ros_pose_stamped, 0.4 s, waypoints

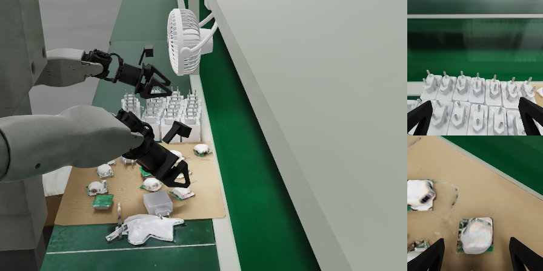R 454 -162 55, 53 33 -78, 54 -84 0, 65. L 443 235 133, 93 -1 -37, -1 -100 0, 89. Camera 423 -1192 678, 8 89 -44, 100 -9 0
right_pose: {position: {x: 0.4541, y: -0.1621, z: 0.0552}, orientation: {x: -0.906, y: -0.265, z: -0.317, w: 0.090}}
right_gripper: {position: 0.0651}
left_pose: {position: {x: 0.4429, y: 0.2354, z: 0.1327}, orientation: {x: 0.828, y: -0.002, z: 0.560, w: 0.003}}
left_gripper: {position: 0.0890}

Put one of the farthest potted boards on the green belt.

right_pose: {position: {x: 0.4557, y: -0.1605, z: 0.0361}, orientation: {x: -0.923, y: -0.260, z: -0.274, w: 0.079}}
right_gripper: {position: 0.0672}
